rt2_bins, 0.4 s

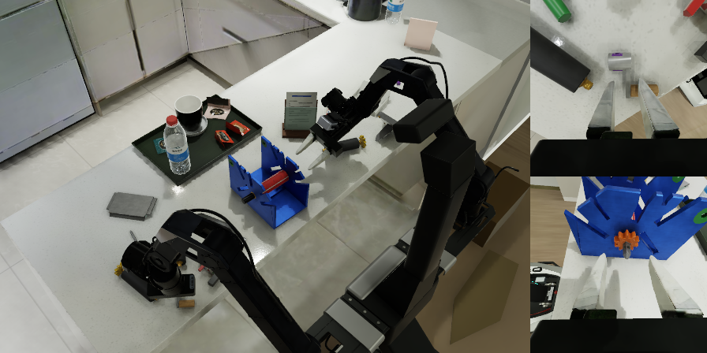R 408 -115 90, 11 93 -36, 99 -6 14, 52. L 344 407 36, 17 -14 -98, -63 -78 0, 28. Camera -235 649 1148, 48 -45 -75, -69 -73 0

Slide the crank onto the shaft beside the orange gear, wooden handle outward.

0 128 128 128 128 128 128 119 130 127 119 128 128 128 184
